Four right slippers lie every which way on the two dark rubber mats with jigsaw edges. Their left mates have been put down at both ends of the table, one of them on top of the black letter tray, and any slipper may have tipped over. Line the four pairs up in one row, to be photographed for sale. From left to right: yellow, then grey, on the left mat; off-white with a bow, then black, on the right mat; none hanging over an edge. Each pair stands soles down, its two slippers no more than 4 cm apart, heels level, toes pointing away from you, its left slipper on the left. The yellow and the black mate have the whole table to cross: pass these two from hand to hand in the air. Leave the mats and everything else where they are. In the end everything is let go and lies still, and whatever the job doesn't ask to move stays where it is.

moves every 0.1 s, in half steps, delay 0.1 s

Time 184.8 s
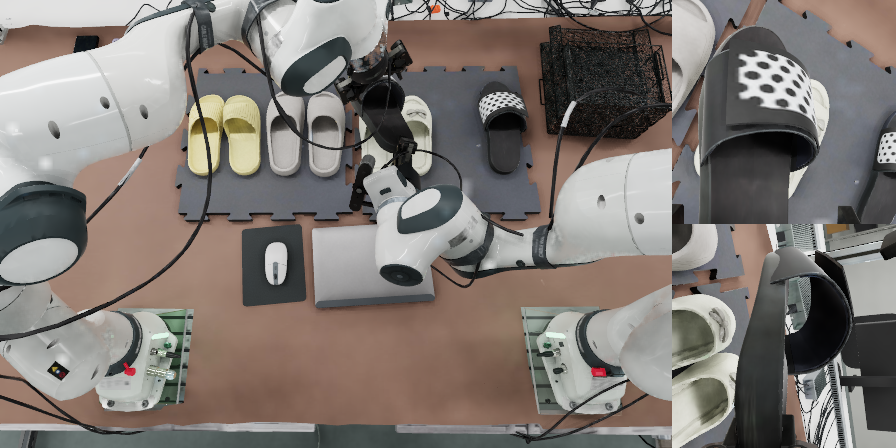C571 R537697364511542590519410539024e618593276 L523677383526593526586466537088e411603293

R580492520492504486490
R584492522490504486490
R593494528488504484490
R578494522490504488490
R580492524492504486490
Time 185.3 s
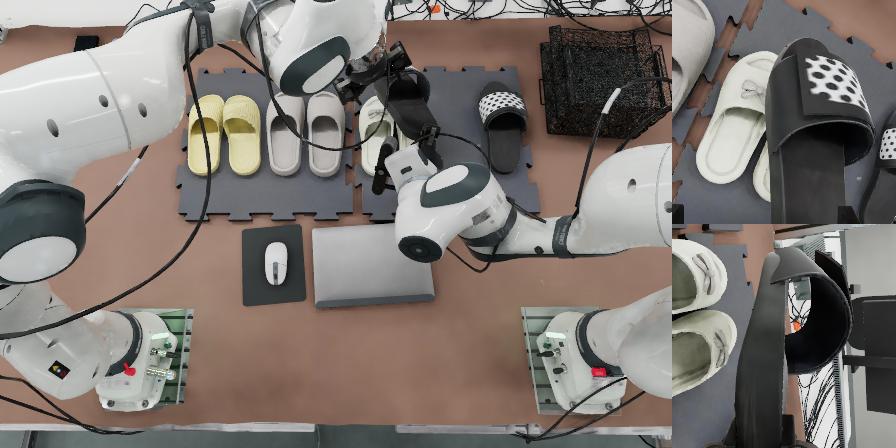C571 R550697371518545587514411544024e623591273 L523678382526593525587466535088e410603293

R582492524490504486490
R589494528488506484490
R574494519490504488490
R578492522490504488490
R582494522490504486490
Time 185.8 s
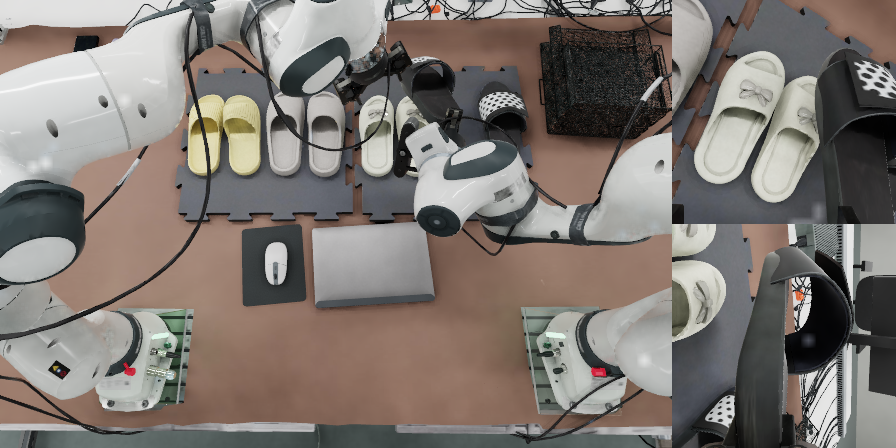C571 R564696378525548584510413548024e627590272 L523678382527593525587466535088e410603293

R591494528488504484490
R574494519490504488490
R576502520490504488490
R578508522490504486490
R585516526488506484490
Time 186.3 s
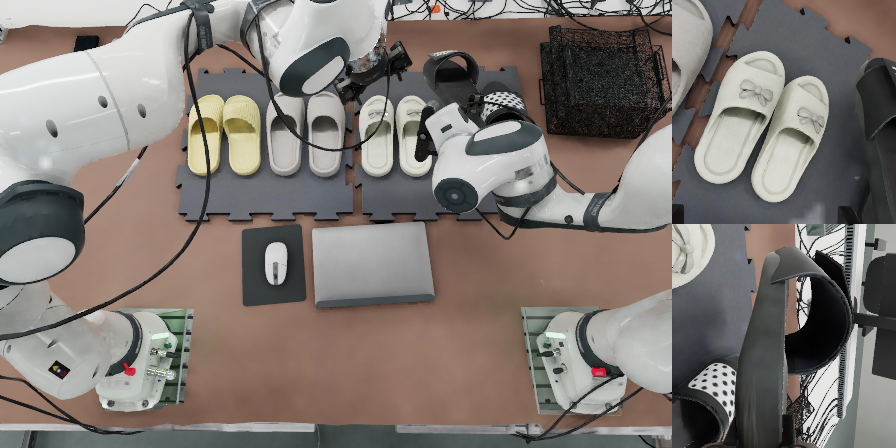C571 R577696385531551580506415552024e629590272 L523678382527593525587466535088e410602293

R566512517490504488490
R540532507492502490490
R518548496494498492490
R506560494494498494490
R502564496496498494490
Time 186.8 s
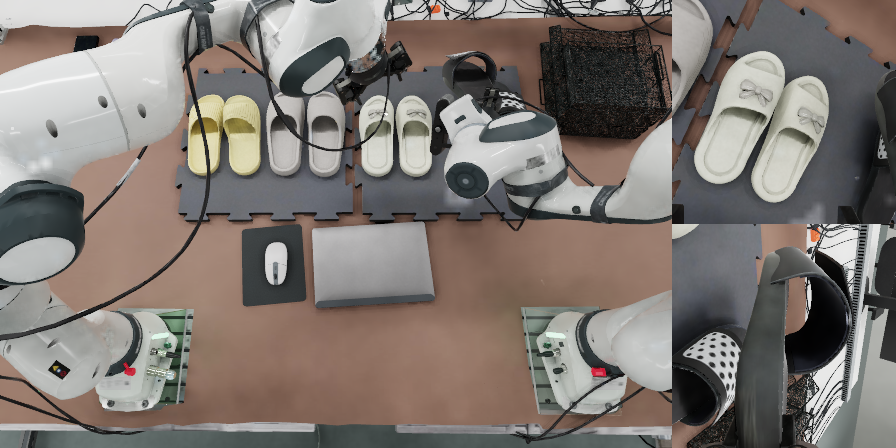C571 R587699388537552577504417555024e630590273 L523678382527593525587466535088e410602293

R498552502
R498546504
R496538506
R496532508
R496528508
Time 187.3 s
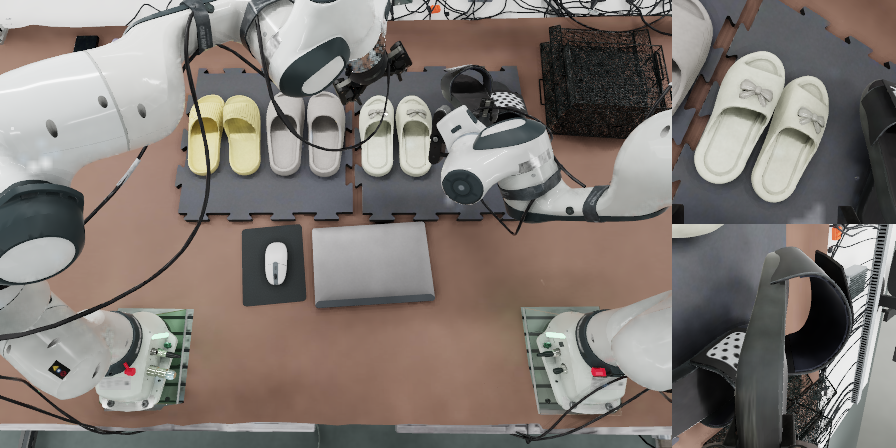C571 R587707386538554575502418558024e628591277 L523678382527593525587466535088e410602293

R496528508
R498528510
R498528510
R498522510
R498516510
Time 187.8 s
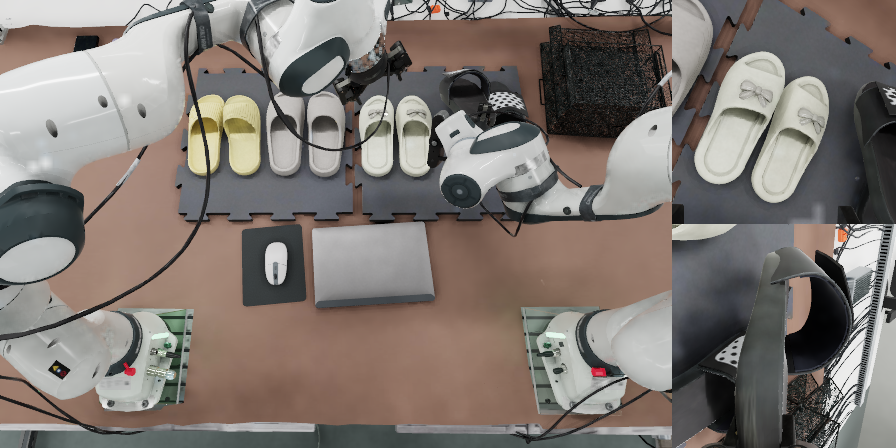C571 R587710386537554575502418558024e627592280 L523678382527593525587466535088e410602293

R498510510
R498506512
R498506510
R498506506
R498504502
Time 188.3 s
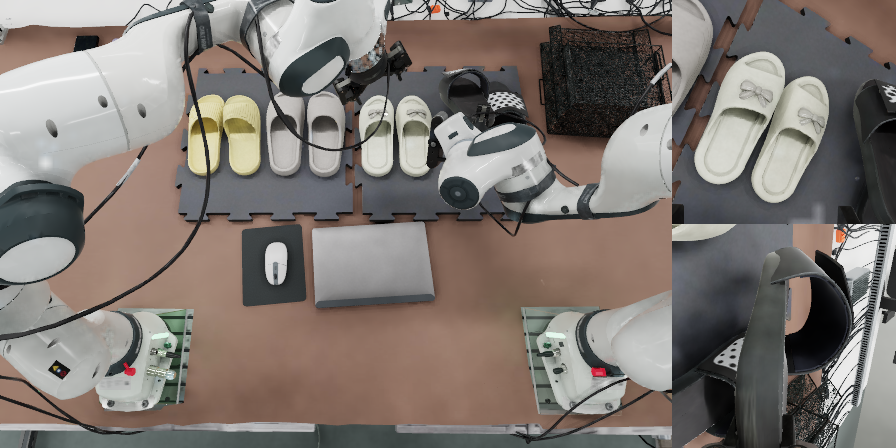C571 R587712387537553576502417556024e626592281 L523678382527593525587466535088e410602293

hold
hold
R500496498
hold
hold
